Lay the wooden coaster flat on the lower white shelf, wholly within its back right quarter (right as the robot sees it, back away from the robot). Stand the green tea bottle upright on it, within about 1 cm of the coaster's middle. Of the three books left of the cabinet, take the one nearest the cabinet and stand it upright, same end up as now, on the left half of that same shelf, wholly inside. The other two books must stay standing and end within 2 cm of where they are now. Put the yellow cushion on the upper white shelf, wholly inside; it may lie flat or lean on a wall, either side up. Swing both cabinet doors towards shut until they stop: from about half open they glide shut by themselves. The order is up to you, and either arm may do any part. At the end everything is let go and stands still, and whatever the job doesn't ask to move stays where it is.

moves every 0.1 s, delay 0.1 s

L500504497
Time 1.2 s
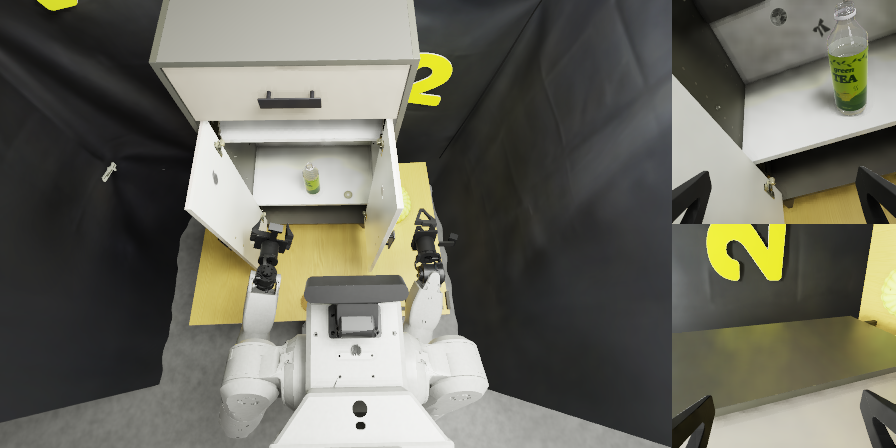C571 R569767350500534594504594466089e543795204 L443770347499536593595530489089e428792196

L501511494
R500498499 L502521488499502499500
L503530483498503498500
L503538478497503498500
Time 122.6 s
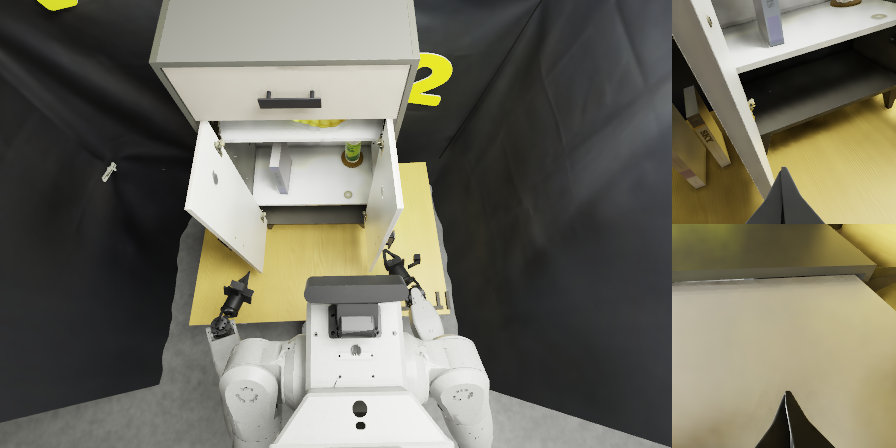C571 R545820336459530586513595473000e591784185 L415805310528531591593513467000e449775164

L467516500500502494500e493514519
L469514504501501494500
L472514505501501494500
L477512509501502496500
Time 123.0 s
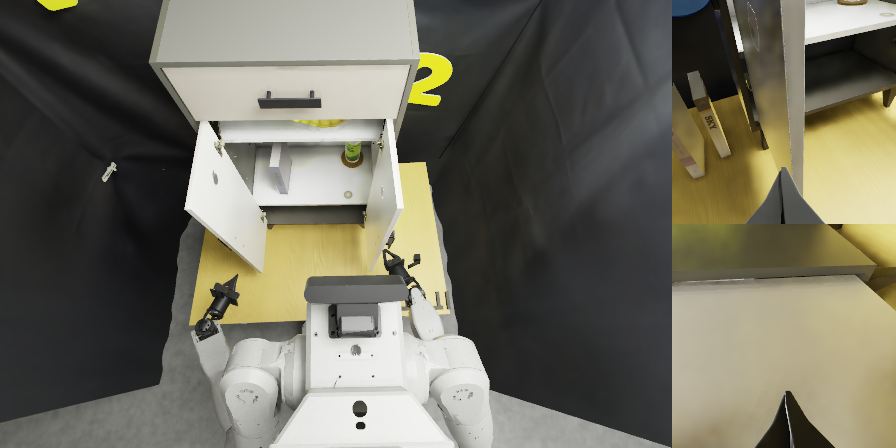C571 R545820336459530586513595473000e591784185 L403812308533529590593505464000e444780169

L479510514502501497500e490515524
L489509522503502497500e493517528
L496507529504502496500
L504506532504504497500
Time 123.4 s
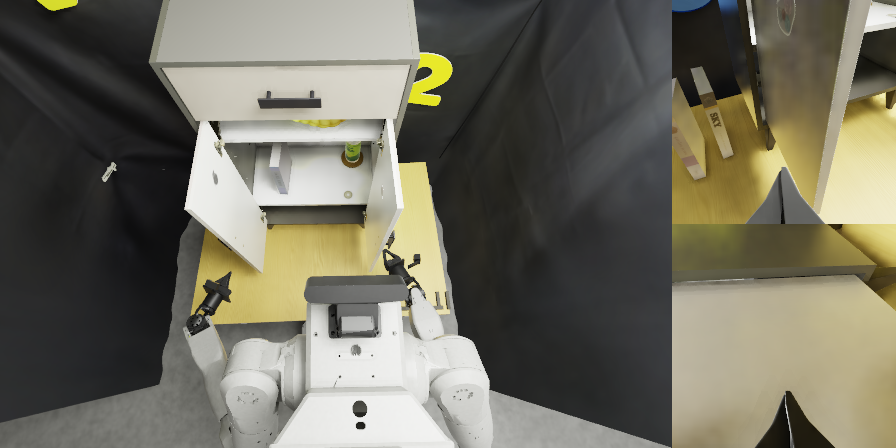C571 R545820336459530586513595473000e591784185 L396817313536526590593501462000e439784177

L504503532504503499500
L503501526503502499500
L504501521503502499500
L502502517
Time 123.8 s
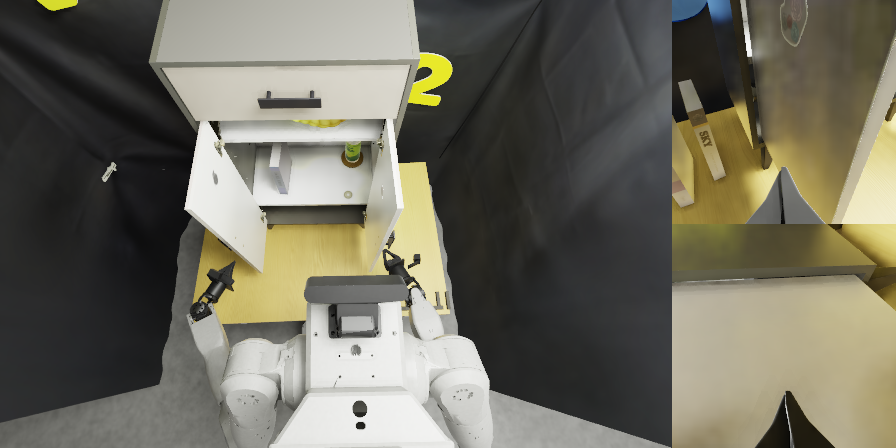C571 R545820336459530586513595473000e591784185 L398819324541521589591500458000e435789186

L502501515502501499500
L502500514
L502500512502501499500
L502500509
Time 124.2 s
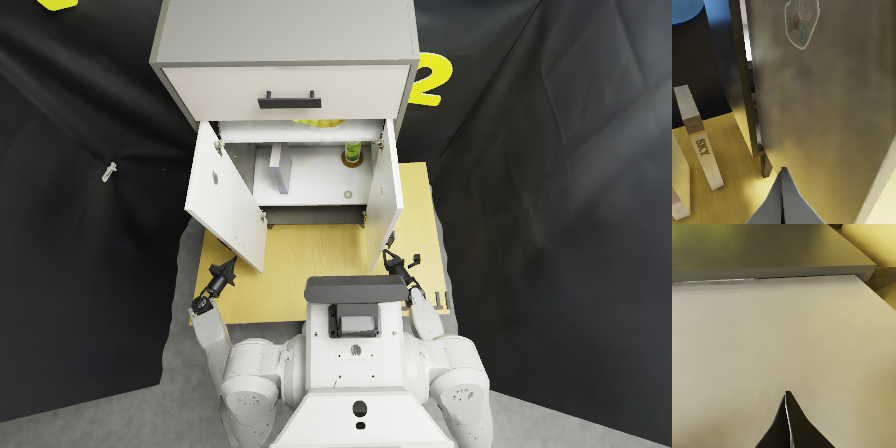C571 R545820336459530586513595473000e591784185 L399820328542520589590500457000e434790190

L502501509
L502500509502501499500
L502500510
L501500508
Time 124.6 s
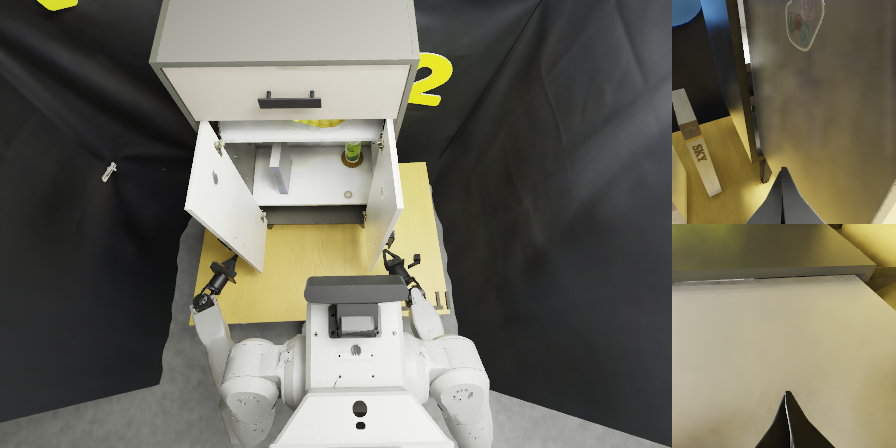C571 R545820336459530586513595473000e591784185 L399820331543518588590500456000e434791192

L501499505
L501499502
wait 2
R498500500 L503500501
R495500500 L506500501
R488500500 L513500501
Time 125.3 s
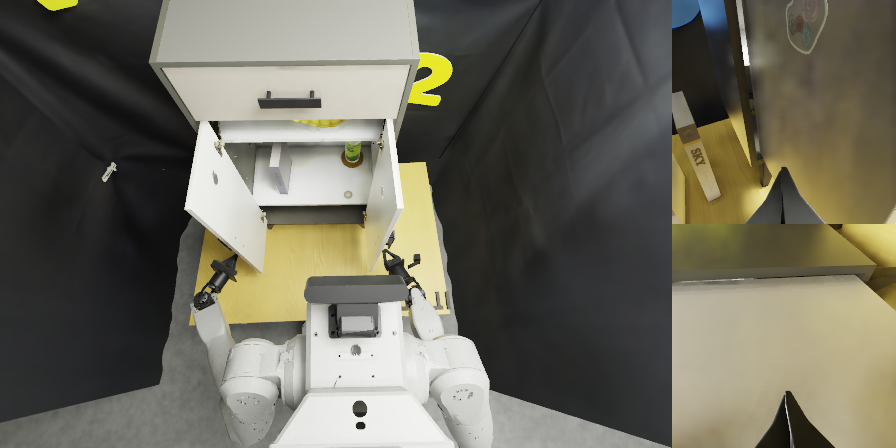C571 R544820336459530586514595473000e591784185 L400820332544518588590500456000e434792194

R482500500 L518499500
R476499500499498501500 L526500499
R474499500499496501500 L529500498
R471498502500493500500 L532502497
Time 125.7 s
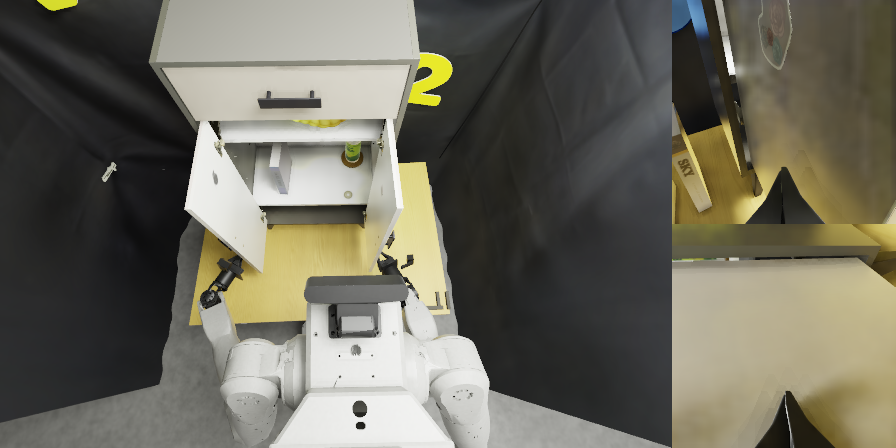C571 R537821335458532585514595472000e588785186 L407819334544516588590501455000e437792193

R465497502501491500500 L534502497
R462498503501489501500 L539501500
R462498504500488501500 L543501501
R463498506500488501500 L543501504
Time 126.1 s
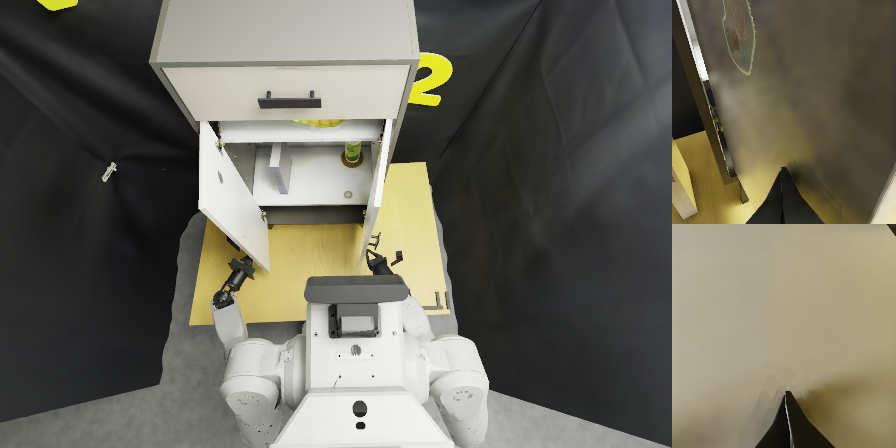C571 R525821336450532580517595473000e587788191 L418819335542517589591502458000e444792190

R463497508501488501500 L541501506e511499496
R463497510501488501500 L540501509e507499498
R464498512500488500500 L538501510
R466497515500489500500 L536501512
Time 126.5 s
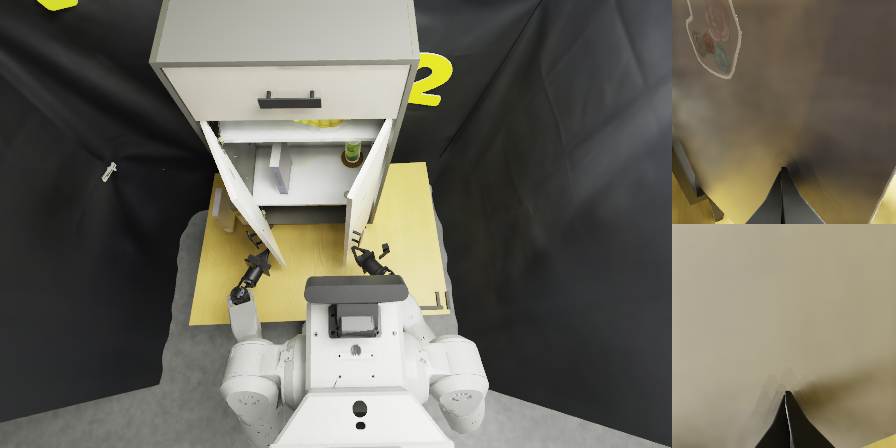C571 R512821340438532572521595476000e586792201 L433820338542516589590501457000e450792190

R467498517500490501500 L534500516
R471498519501492501500 L533499519e502504510
R474498518501495501500 L529499519e497504510
R480497514500497501500e484507517 L522499513
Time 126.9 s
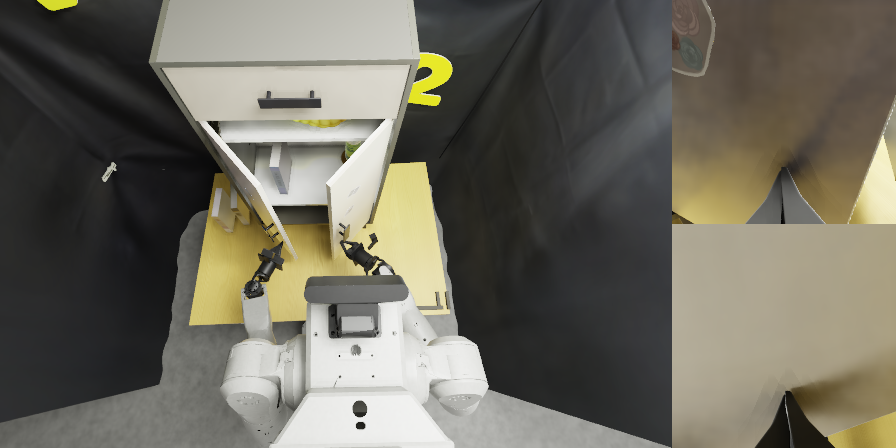C571 R500821346430532564524595479000e584796212 L445820344542517589590501457000e453793193

R485498512e484505512 L513499512
R487498510 L510499511
R489499509 L509500511e495502507
R491499507 L508500509e493502505
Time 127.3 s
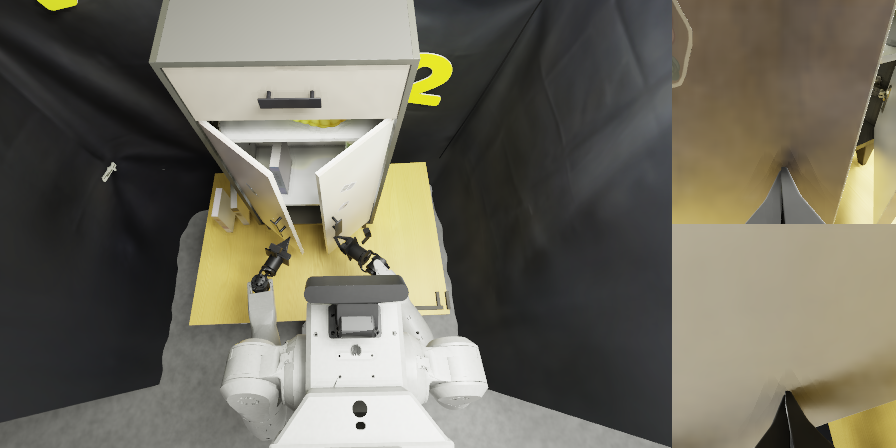C571 R495821350429531563523595479000e579798217 L451820349543517589590501456000e452795196

R492499506 L507500507
R494499505 L503500505
R495500505 L503500506
R495500505 L505500506
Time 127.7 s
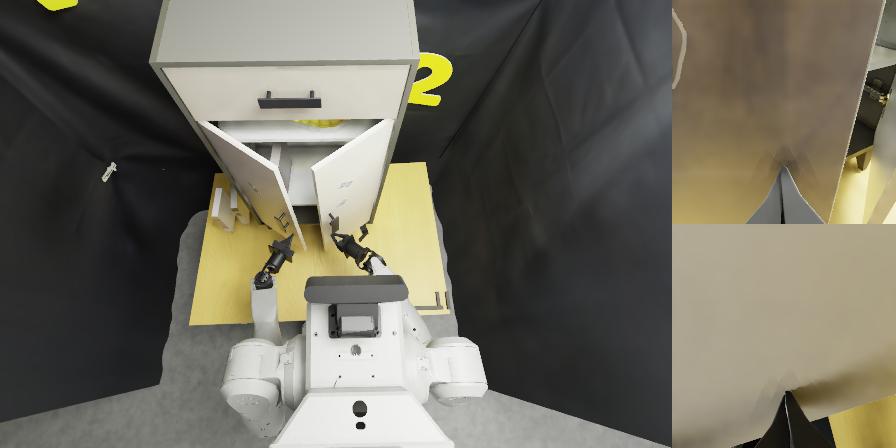C571 R492821353428531563523595479000e576799220 L453820352544516588590501456000e451795198

R495500505 L506500506
R496499503 L503500504e494500502
R498499502 L501501502e494500500
hold
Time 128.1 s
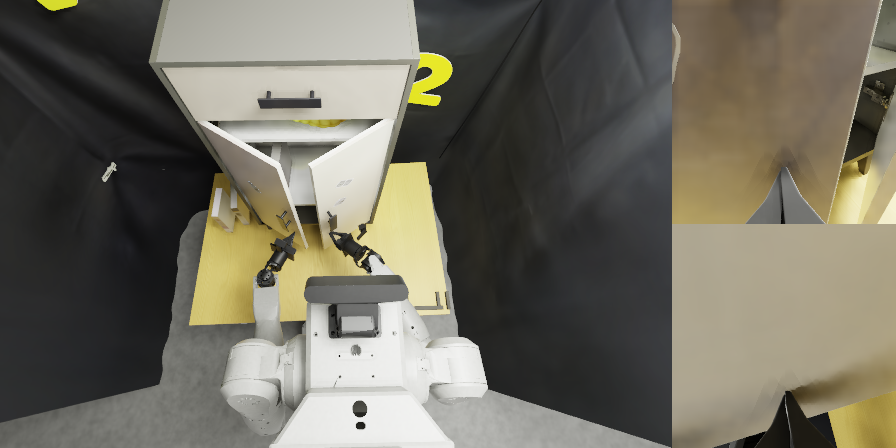C571 R491821354428531563523595479000e575800221 L455820353543516589590501456000e451796199

L498501500
L498501500
hold
hold
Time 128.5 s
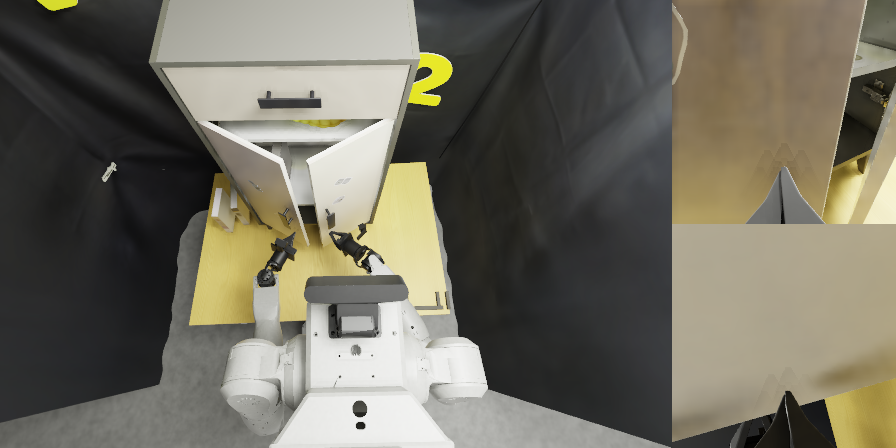C571 R491821354428531563523595479000e575800221 L455820353543517589590501456000e450796199

hold
hold
R502499498500499500514 L499499497500500500514
R504498496500499500508 L497498494500500500508
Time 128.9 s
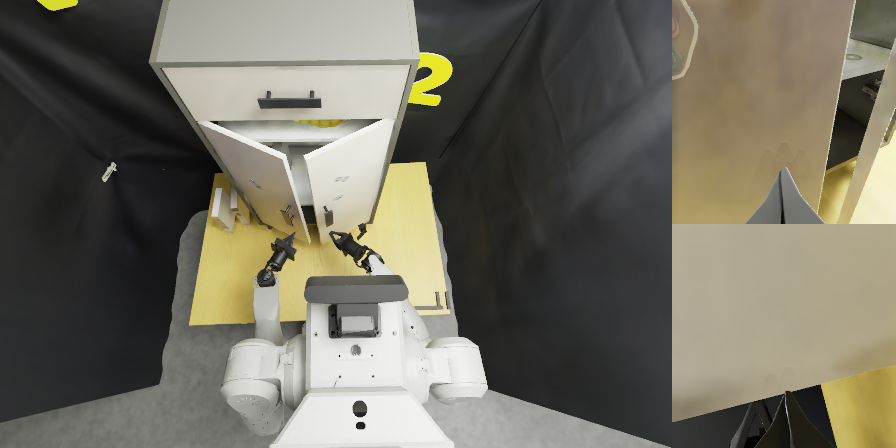C571 R491821354428531562523595479001e575800221 L455820353543517589590501456001e450796199

R510496490500500499517 L493496488500500500517
R514495485500500500511 L491494482500500500511
R518494481500500500524 L490495477499500501524
R520497479500500500518 L490495476499500501518
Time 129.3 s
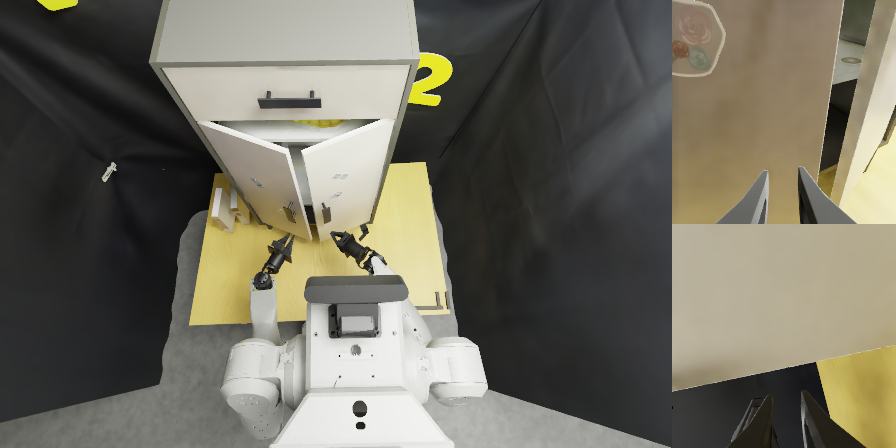C571 R494818351428531562523595480021e578799218 L452818350543516589590501456022e449794195

R518496480500500500526 L491494477500500500526
R515495482500499500518 L491495480500500500518
R512495486500499500510 L494496484500501500509e493492485
R510496489500500500517 L495496487500501500516
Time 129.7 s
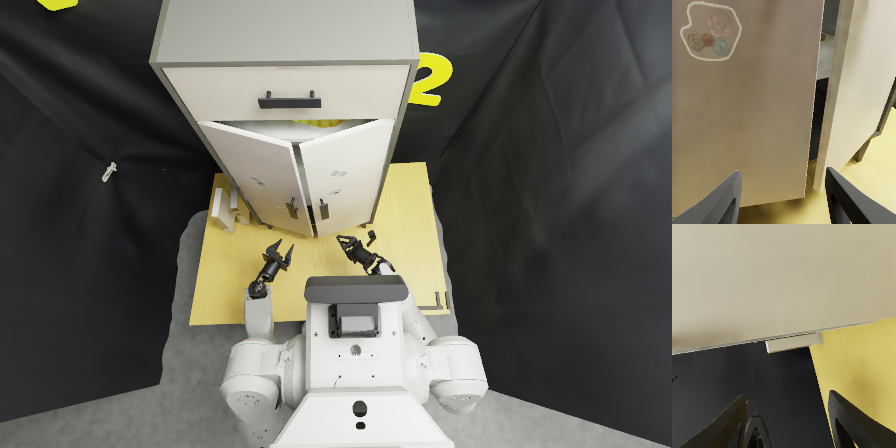C571 R500817345428531562524595479050e583796212 L448816342543517589590500457052e448791188

R508497491499500500516 L496496489501501500515
R507497491499500501509 L496496491501500500508
R507497492 L498498491
R506498492 L498497492
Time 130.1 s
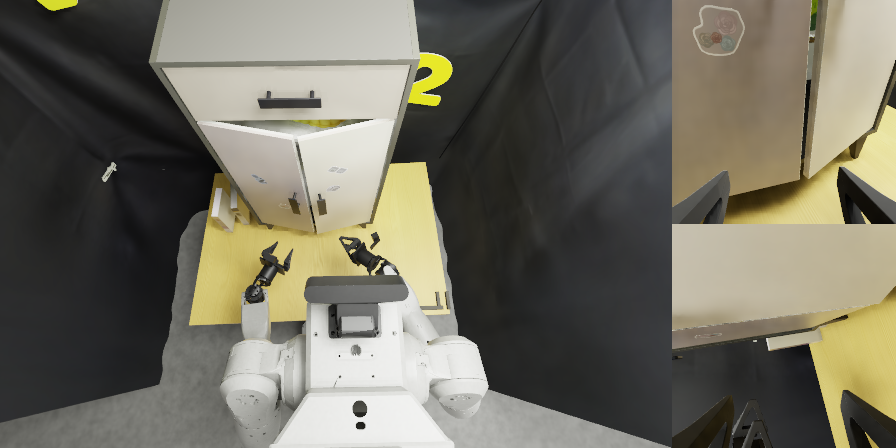C571 R503816343428531562523595479065e586795209 L447815338543517589590500456066e446789185

R503499494 L499497495
R504499494500499500506 L499497494500500501506
R505497494500500500506 L498496493500500500506
R505497495 L498498494
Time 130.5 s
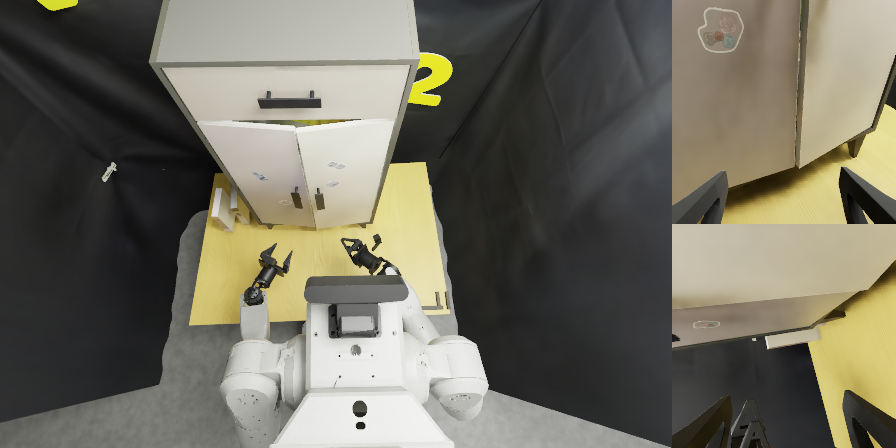C571 R505815341428532562524595479069e587794208 L446814336543517589590500457070e446788183

R502499496 L499500497
R501500498
hold
hold
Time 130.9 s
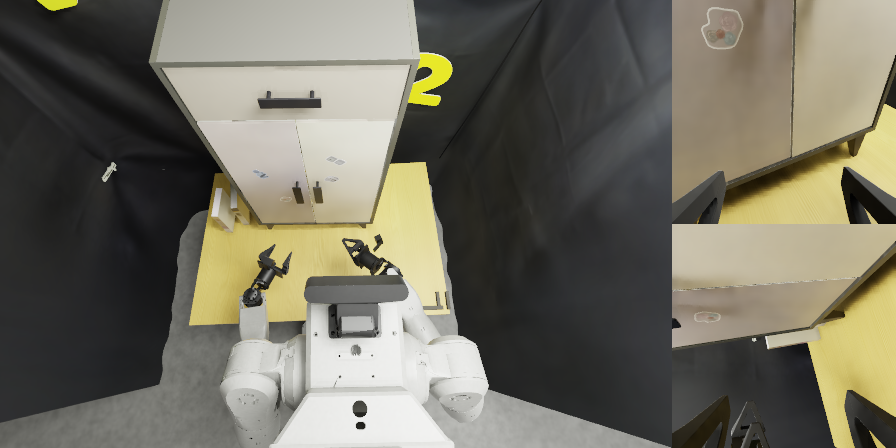C571 R506815340428532562524595479070e588794207 L445814335543517589590500457071e446788182

hold
hold
hold
hold
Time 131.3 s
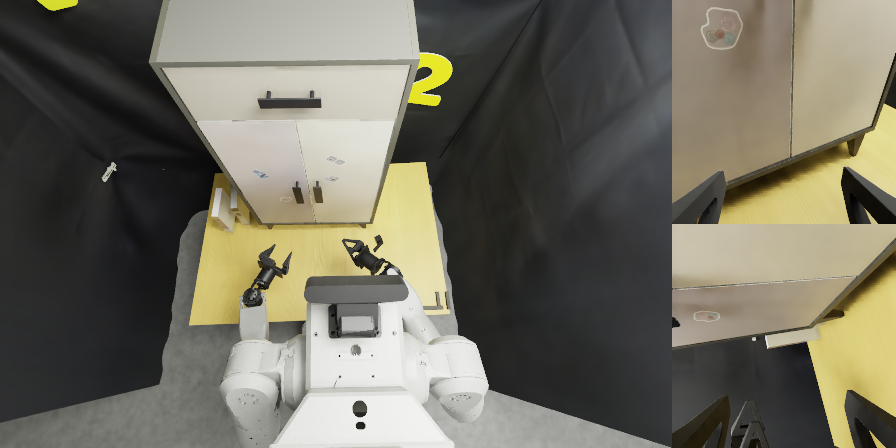C571 R506815340428532562524595479070e588794207 L445814335543517589590500457071e446788182

hold
hold
hold
hold
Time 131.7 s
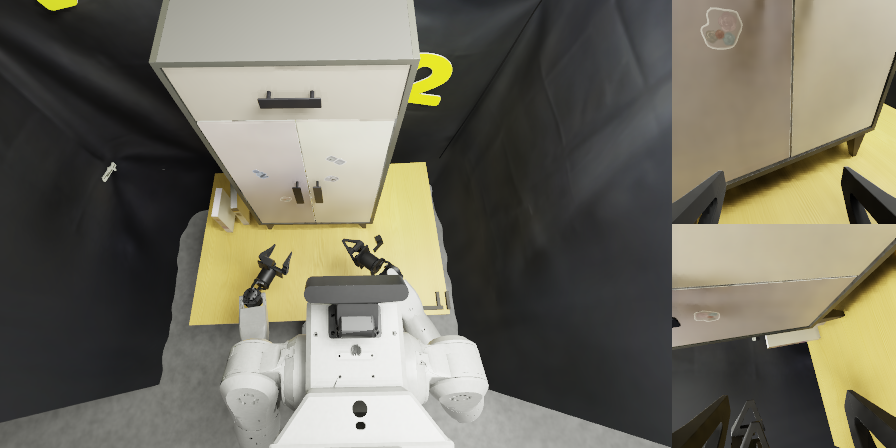C571 R506815340428532562524595479070e588794207 L445814335543517589590500457071e446788182

hold
hold
hold
hold
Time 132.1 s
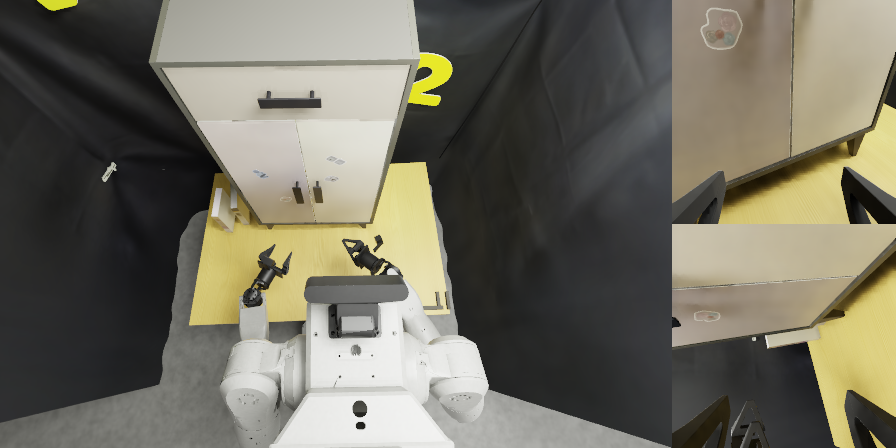C571 R506815340428532562523595479070e588794207 L445814335543517589590500457071e446788182

hold
hold
hold
hold
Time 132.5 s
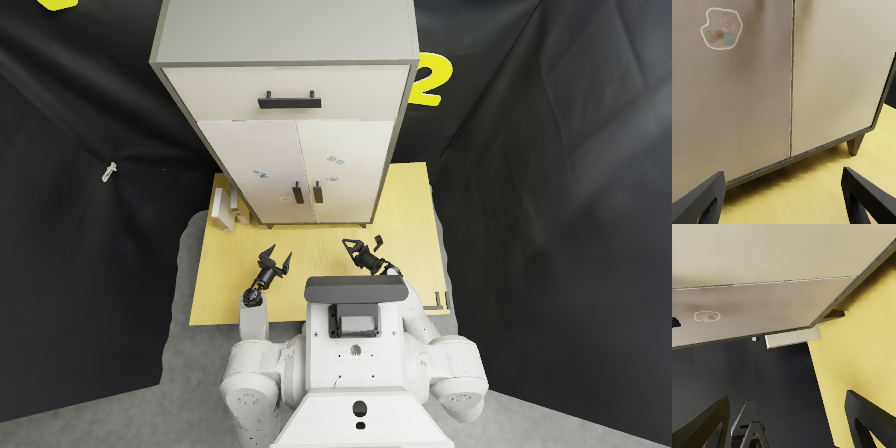C571 R506815340428532562523595479070e588794206 L445814335543517589590500457071e446788182

done
